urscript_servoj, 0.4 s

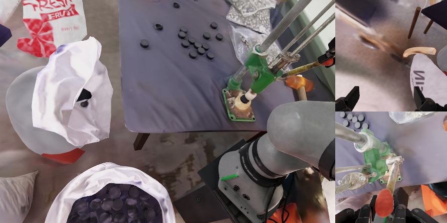R joints -28 -61 -39 -153 -20 100 -6, 117 -743 335, 20 12 -97, -65 -73 -23, 30. L joints 8 -63 5 -163 -1 127 12, 349 534 395, 47 0 -89, -1 -100 0, 89. Camera 84 5 690, 26 -50 -82, -56 -77 29
servoj([-0.4955, -1.0668, -0.6869, -2.6695, -0.3519, 1.7437, -0.0994]) # right
rq_move(169) # right
servoj([0.1347, -1.0926, 0.0833, -2.8424, -0.0212, 2.2191, 0.2015]) # left
rq_move(0) # left

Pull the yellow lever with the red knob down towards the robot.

servoj([-0.6801, -1.1941, -0.7957, -2.8414, -0.4890, 1.6567, -0.2039]) # right
rq_move(254) # right
